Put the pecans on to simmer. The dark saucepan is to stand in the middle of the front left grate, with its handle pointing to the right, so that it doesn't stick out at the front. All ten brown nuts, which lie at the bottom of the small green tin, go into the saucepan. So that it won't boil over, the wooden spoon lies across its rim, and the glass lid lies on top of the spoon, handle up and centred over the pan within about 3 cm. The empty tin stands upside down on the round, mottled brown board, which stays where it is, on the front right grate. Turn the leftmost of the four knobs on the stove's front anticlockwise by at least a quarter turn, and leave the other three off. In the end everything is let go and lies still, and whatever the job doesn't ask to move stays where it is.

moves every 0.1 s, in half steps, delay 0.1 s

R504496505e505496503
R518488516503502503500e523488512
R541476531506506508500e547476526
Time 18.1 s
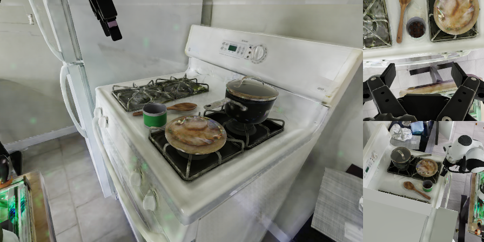C533 R461522368524597510548497412089e368461270

R573464551510510510500e579462546
R610456570514516514500e614452569
R644458583514522517500e646448589
R679468591512526518500e673454612
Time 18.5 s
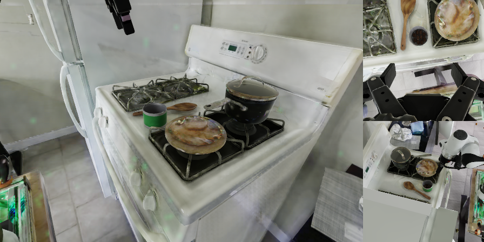C533 R472516374521597515542505409089e378458276

R708486592508530516500e692466629
R733508585504536515500e701486643
R750530577498538510500e701510653
R755550564494540505500e695534658
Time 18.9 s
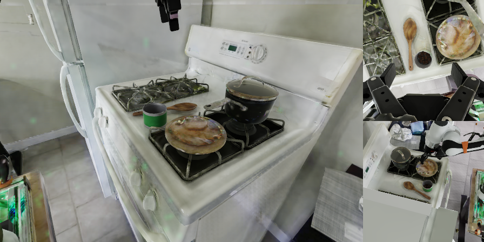C533 R502516383516597517526513404089e401454291

R749562554490538498500e683558655
R736570544486536493500e665576647
R713572535484532490500e645588635
R685566529481528487500e623592621
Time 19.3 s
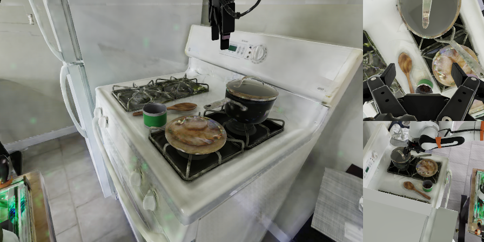C533 R535528387518598510508509401089e424461310

R655554525483522486500e600590602
R620540520486518486500e576578580
R584520517488512489500e553560558
R551502512492508491500e531538537
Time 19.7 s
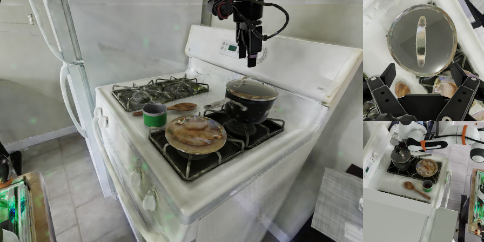C533 R554539389523597502499502400089e436470321

R529488507495504494500
R515484503496504495500
R508484501
R506488498
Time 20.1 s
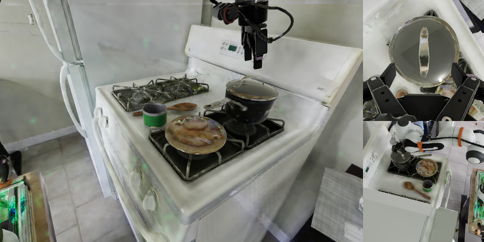C533 R557538390526597501498502400089e439473324

R506492498
R503494497
R503498497
hold
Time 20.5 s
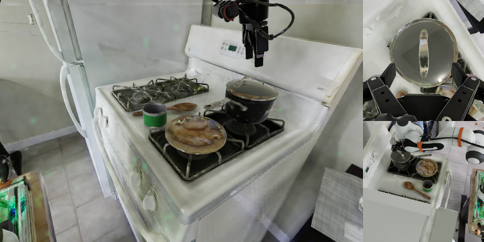C533 R558537390526596500497500400089e439473325

hold
hold
hold
hold
